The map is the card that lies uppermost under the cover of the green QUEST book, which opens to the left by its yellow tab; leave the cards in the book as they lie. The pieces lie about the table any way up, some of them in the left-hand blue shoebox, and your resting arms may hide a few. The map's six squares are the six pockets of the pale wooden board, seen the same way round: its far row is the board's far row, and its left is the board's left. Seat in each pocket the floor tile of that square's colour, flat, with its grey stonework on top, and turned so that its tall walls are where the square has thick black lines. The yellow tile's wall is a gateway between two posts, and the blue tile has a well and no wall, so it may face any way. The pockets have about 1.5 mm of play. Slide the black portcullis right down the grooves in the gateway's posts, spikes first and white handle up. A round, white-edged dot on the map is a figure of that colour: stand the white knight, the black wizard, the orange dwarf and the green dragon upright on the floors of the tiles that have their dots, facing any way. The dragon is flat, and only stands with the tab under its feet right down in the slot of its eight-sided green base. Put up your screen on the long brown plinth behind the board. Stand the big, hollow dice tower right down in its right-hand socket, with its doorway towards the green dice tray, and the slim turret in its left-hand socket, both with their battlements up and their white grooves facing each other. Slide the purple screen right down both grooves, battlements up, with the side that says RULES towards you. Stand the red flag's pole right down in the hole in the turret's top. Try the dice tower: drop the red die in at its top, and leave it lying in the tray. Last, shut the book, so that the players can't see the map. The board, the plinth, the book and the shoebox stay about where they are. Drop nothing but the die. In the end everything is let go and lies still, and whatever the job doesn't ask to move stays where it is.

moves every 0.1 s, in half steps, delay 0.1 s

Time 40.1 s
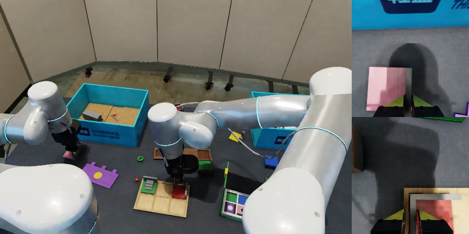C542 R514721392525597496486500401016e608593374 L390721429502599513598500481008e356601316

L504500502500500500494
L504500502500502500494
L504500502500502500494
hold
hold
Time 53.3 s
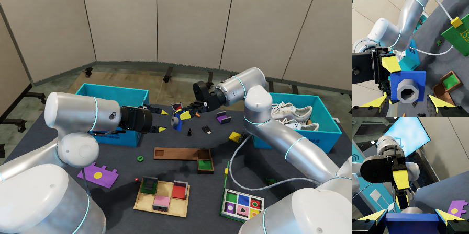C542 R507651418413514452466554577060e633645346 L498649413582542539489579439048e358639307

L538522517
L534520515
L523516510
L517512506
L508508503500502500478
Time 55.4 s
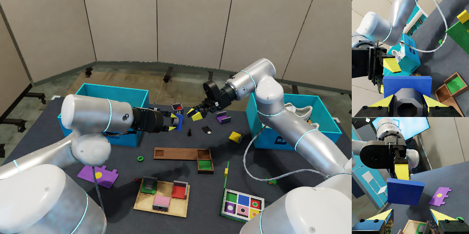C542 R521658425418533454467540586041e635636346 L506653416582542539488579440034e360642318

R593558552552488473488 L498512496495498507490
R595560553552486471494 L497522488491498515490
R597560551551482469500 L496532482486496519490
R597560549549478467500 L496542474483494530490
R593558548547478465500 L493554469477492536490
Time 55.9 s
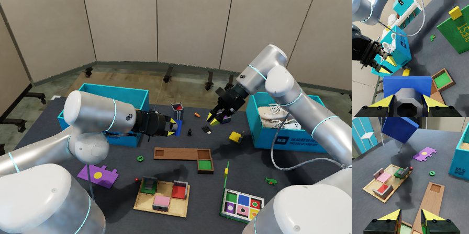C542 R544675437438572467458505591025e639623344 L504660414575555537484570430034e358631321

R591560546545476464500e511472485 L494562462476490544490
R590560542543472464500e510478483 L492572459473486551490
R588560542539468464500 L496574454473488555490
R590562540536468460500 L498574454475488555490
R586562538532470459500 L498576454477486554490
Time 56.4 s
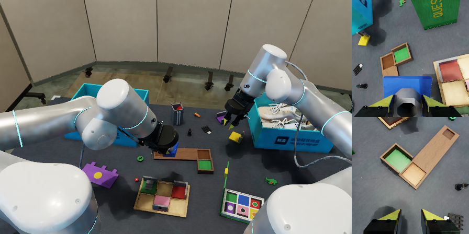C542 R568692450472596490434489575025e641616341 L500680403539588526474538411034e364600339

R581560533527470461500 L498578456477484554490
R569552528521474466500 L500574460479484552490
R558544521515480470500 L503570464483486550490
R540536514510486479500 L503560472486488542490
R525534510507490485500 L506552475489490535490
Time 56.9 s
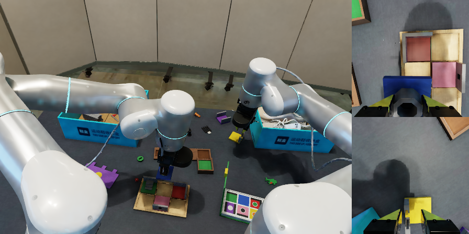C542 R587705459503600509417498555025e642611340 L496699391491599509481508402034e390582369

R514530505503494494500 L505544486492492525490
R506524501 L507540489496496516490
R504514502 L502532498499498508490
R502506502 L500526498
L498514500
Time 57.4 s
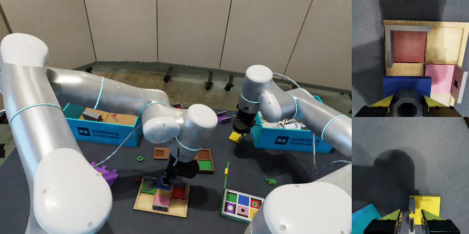C542 R589710459507599511415500552025e641613341 L497709388475597504486500401034e407582382

L498506500
hold
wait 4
L500508500
L500514500
L498528500
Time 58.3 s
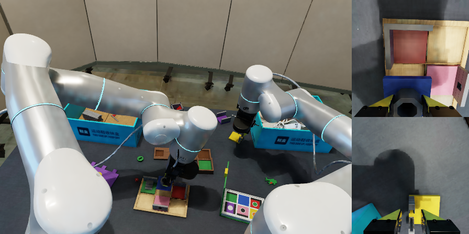C542 R589710460507599511415500552025e641613341 L497711388475597504486500401034e408582383

L498540500
L496540500
L496534498
L498526500
L498520498
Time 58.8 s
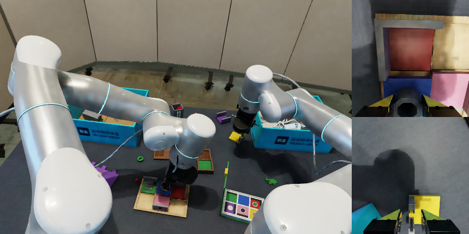C542 R589710460507599511415500552025e641613341 L496719388475597504486500401034e412584385

L500514500
L502512500
L502506500
hold
hold
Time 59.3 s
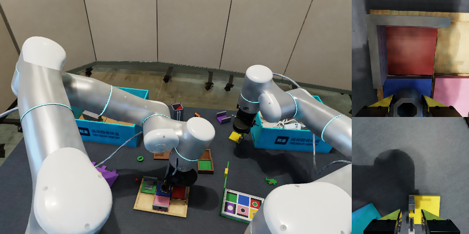C542 R589710460507599511415500552025e641613341 L496722388474597504486500401034e413585386

hold
R500506500 L500500500500500500514
R500512500 L500500500500500500509
R502528500 L500500500500500500505
R502540502
R504544500
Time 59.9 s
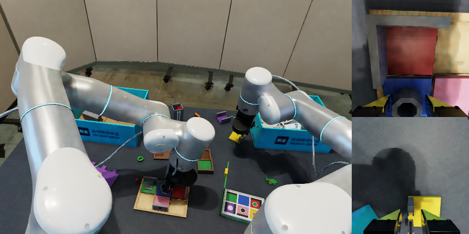C542 R589714460507599512415500552025e641614341 L496722388474597504486500401043e413585386

R504542500
R504530500
R502520500
R502508500500500500480
R500502500500500500480
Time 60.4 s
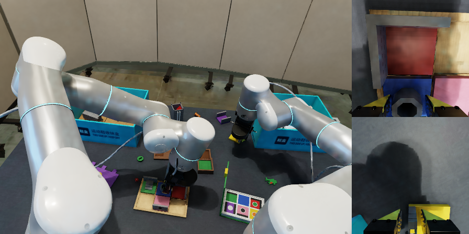C542 R589721460507599511415500552020e640619342 L496722388474597504486500401043e413585386

R500500500500502500491
hold
hold
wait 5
R502492500 L502492500
R502484500 L502484500
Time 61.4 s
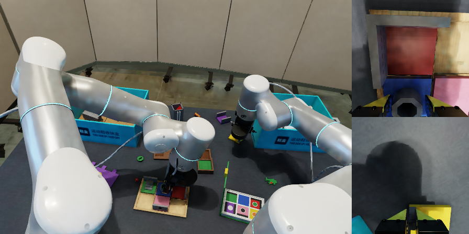C542 R589721460507599511415500553010e640618342 L496722388474597504486500401043e413585386

R496464496 L504466504
R491446493500498500490 L503452506500500496500
R478430478500496500490 L492448523499498492500
R467424465500494500491 L475452536499496492500
R458422454502492502491 L453460561501494490500
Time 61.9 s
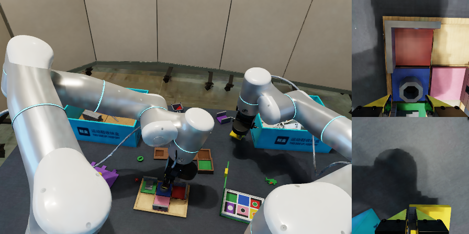C542 R588711457508599510415501552010e642612340 L495713391477597503485500401043e406583381

R453422446502490502491 L443464574501494488500
R448434437500490500491 L424478591499490484500
R442444433500490500491 L413490605498490482500
R430458418500488500491 L407504605499488484500
R425468409502486500491 L413510597499488486500
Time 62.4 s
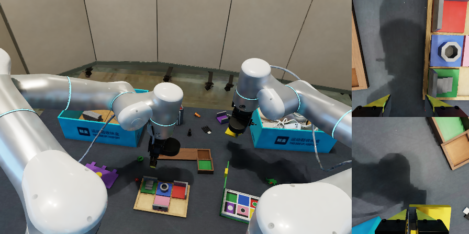C542 R577695443507599511412501547010e644602332 L481707411490600502487501401043e388583368

R416482395500484500491 L429518579497490488500
R411492388500484502491 L440522566497490490500
R411498384500482500491 L456526546499492492500
R413498382500482500491 L469528531499494494500
R411498382500482500491 L481526512
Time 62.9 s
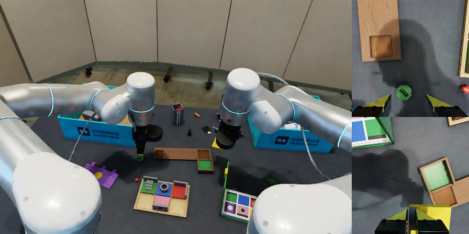C542 R558692418505599512407500537010e646597325 L468712427500600500492500400043e379590362

R411498382500484500491 L490524505
R411500384500482500491 L498514500
R411500384500482500491 L502506498
R411506382500482500491
R413512384500482500491
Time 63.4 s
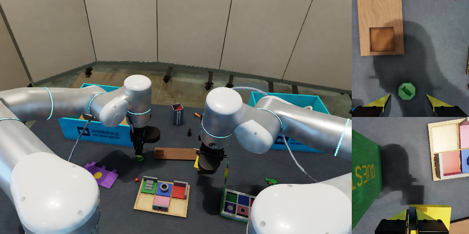C542 R537692391504599513404500527010e645594326 L467715428501600500493500400043e379593362

R421524391498482500491
R428534400498484500491
R442544417498488500491
R449546428498488500491
R465544447498490500491e467506557
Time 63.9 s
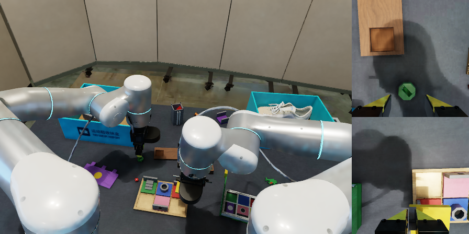C542 R520700369502599513401500517010e640596339 L467715428501600500493500400043e379593362

R474540460498492500491e472502547
R492532479
R497524490
R500514498
R500506500
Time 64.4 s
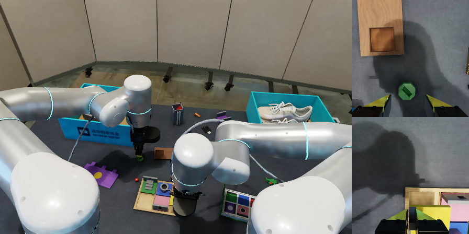C542 R516708363502599513401500513010e635597348 L467715428501600500493500400043e379593362

hold
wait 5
R500506500
R500512500
R500528498
R500542498
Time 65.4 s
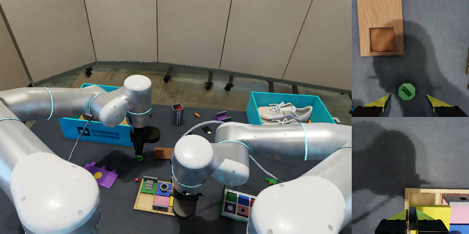C542 R516710363502599513401500513010e634598349 L467715428501600500493500400043e379593362

R502542496
R502536496
R500526498
R502520498
R502516500
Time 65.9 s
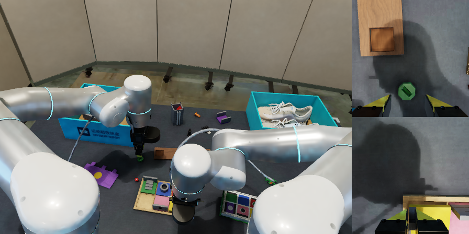C542 R516718363502599513401500513010e632601353 L467715428501600500493500400043e379593362

R500514500
R500508500
hold
hold
hold
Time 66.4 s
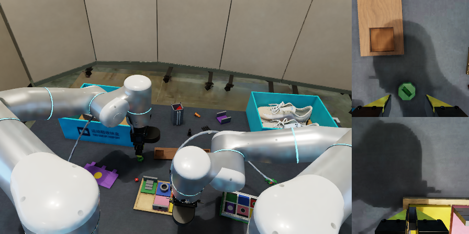C542 R516720363502599512401500513010e631601354 L467715428501600500493500400043e379593362

R500500500502500500514 L498506500
R500500500502500500509 L498512500
R500498498500500500506 L498528500
L498540502
L498544500
L496542500
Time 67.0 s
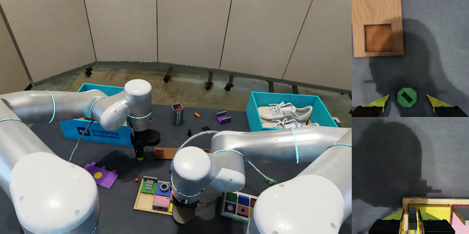C542 R516720363502599513401500513019e631601354 L467721428501600500493500400043e379596363

L496530500
L496520500
L498510502500500502477
L500504502500500500477
L500500502500500500487
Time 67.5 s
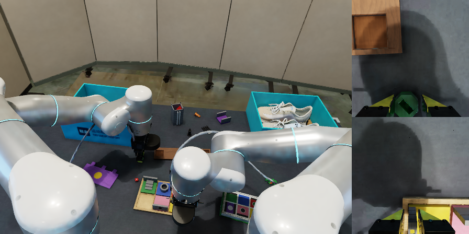C542 R516720363502599513401500513019e631601354 L467726428500600500493500400030e380599365

L498500502500500500493
L498500500500500500493
L498500500500500500493
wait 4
R500492500
R500484498
R500468502
R501456506500502502500
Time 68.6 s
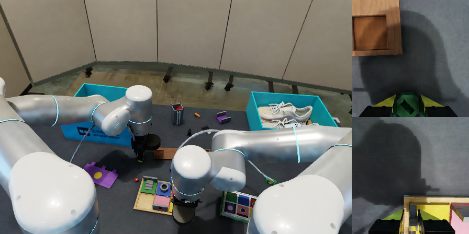C542 R516718362502599513401501513019e632600353 L467726428500600500493500400028e380599365

R509462527500506502500
R516472543500508502500
R531480569500516502500 L500492500
R538480589498520502500 L500484500
R549478612498524502500 L504464498500502500490
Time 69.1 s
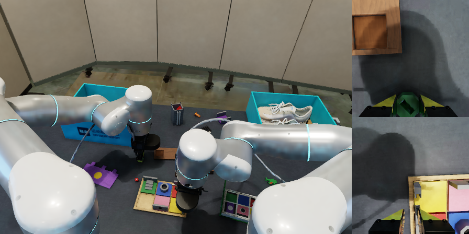C542 R520710371502599511402499520018e637598345 L466726428500600500493500400028e380598365

R554478628500528504500 L511450493500504500490
R561482635500530504500 L528444481502512500490
R561484637498530502500 L539446468502520498490
R561488639498530502500e499506506 L557452446500528498490
R561492641498530502500 L564458436500534500490
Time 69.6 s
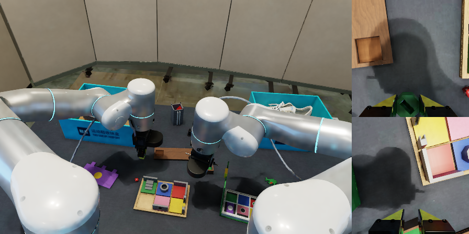C542 R533706400501600508409498542018e640599339 L471715424500600500483500401028e380593363

R563498641498530502500 L583470420500542500490
R561500641498530502500 L596480409500548498490
R561500639498530502500 L603490398500552498490
R563500639498530502500 L601496396500552500490
R563500639498530502500 L595504401498550500490
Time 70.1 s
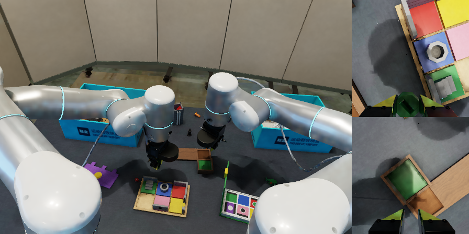C542 R547705432501600505422498562018e637602346 L490710404500600500448500415028e384590367

R565500641498530502500 L590510407498548500490
R563500639498530502500 L571516425500538500490
R565500639498530502500 L558520436500530500490
R565502639498530500500 L540524456500522500490
R567504638498530500500 L527528467498516500490
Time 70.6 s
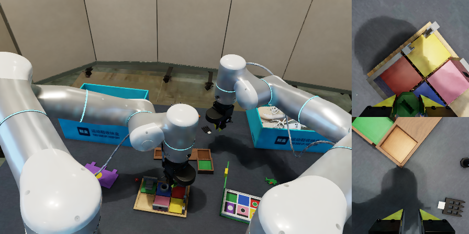C542 R562705463501600502439498579018e629607358 L507714387500600500423500436028e395593378

R562506629498528500500 L514526483498508500490
R561508619498528500500 L505524493
R551506598498522500500 L502514498
R546504582500518500500 L502506498
R533510557500514500500
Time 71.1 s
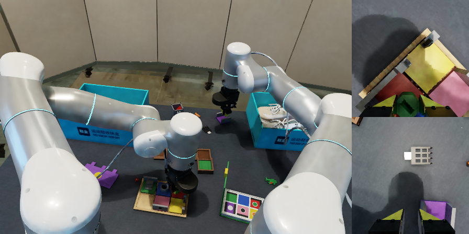C542 R573706491500600500456500590018e615612372 L509719384500600499420499440028e400594381

R524516538500510500500
R514522519
R507522509
R502514502
R500506502
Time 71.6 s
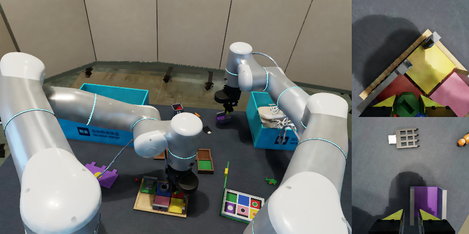C542 R577710497500600500461500592018e609615376 L510719383500600499420499440028e400594381

hold
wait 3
L500506500
L498512502
L496516500
L496518500
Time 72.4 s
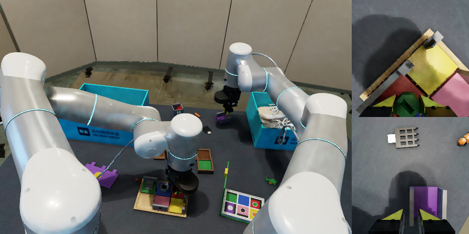C542 R577710497500600500461500592018e609615376 L510720384500600499420500440028e401595382

L498516498
L498514498
L498510498
L498504500
hold
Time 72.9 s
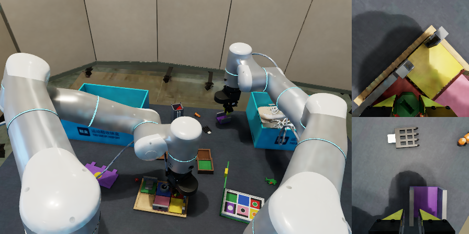C542 R577710497500600500461500592018e609615376 L510723384500600499420500440028e402595383

hold
hold
R500506500 L498500500500498500514
R500514500 L500500500500498500507
R502530498
R502542498
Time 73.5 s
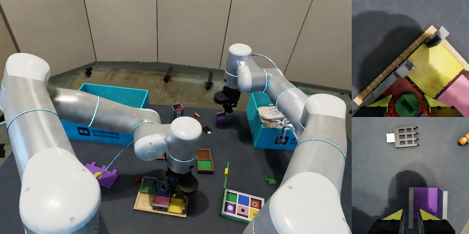C542 R577712498500600501461500592018e609616376 L510723384500600499420500440036e402595383

R504544498
R504540498
R504528498
R504520498
R502510500500502500481
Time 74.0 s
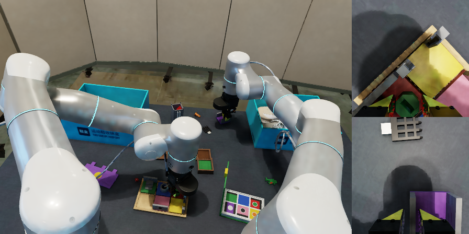C542 R577721497500600500461500592018e608621377 L510723384500600499420500440034e402595383

R500504500498502500481
R500500500500500500493
R500500500500500500494
R500500498500500500494
hold
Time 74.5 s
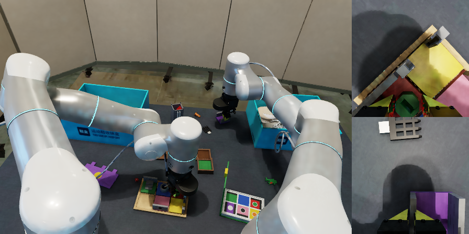C542 R577722497500600500462500592007e607622377 L510723384500600499420500440034e402595383

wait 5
L500492500
L500484500
L502468504502502498500
L501456508
L505456528502506500495
L510462545502510500495
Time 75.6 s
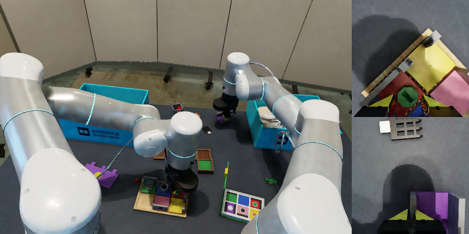C542 R577722497500600500462500592007e607622377 L510717385500600499419500441033e399594381

L515466573504512500500
L517468593506514499500
L521472617508518499500
L524478628506522499500
L525484636506522499500
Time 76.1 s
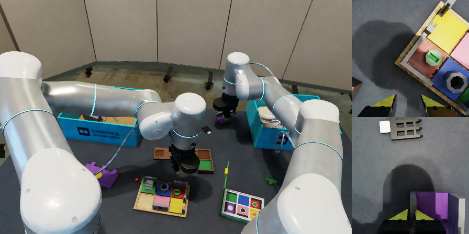C542 R577722497500600500462500592007e607622377 L514710404500600502410501456030e401594382

L525490642508520499500
L525494642508522501500
L527496642506522501500
L529498642506520501500
L525498642508520501500
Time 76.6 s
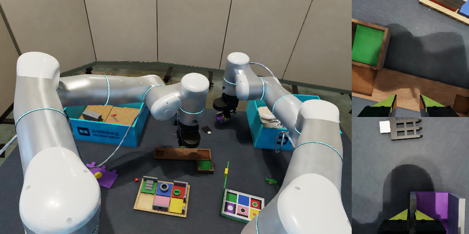C542 R577722497500600500462500592007e607622377 L520708437500600507402502479030e410597388

L522500629506520501500
L517500619504518502500
L513500599504512502500
L512500583504510502500
L507508558504508502500
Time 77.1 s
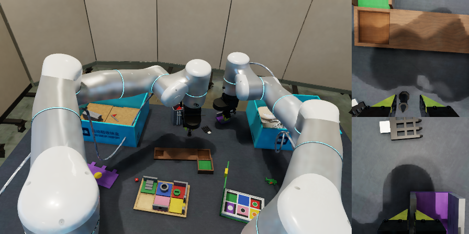C542 R577722497500600500462500592007e607622377 L525707464500599511400501497030e422601393

L506514540
L500520518
L499522508
L494508501
L492494497
